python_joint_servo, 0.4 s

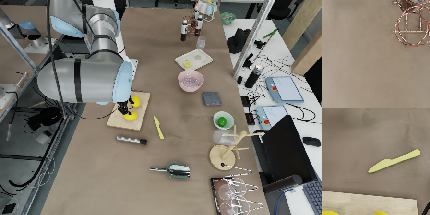R joints -23 -145 134 -50 45 115, 201 -519 136, 48 -3 -87, -3 -100 2, 88. L joints -86 -86 -99 -85 -134 -9, 449 804 212, -7 3 -100, 12 -99 -4, 88. Camera 442 -1123 1026, -5 58 -82, 100 7 -1
right.servo_j([-0.405, -2.528, 2.333, -0.871, 0.792, 2.005])
right.gripper.move(0.088)
left.servo_j([-1.501, -1.498, -1.722, -1.475, -2.335, -0.151])
left.gripper.move(0.088)

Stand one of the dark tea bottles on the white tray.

right.servo_j([0.438, -2.255, 2.335, -0.815, 1.575, 1.260])
right.gripper.move(0.087)
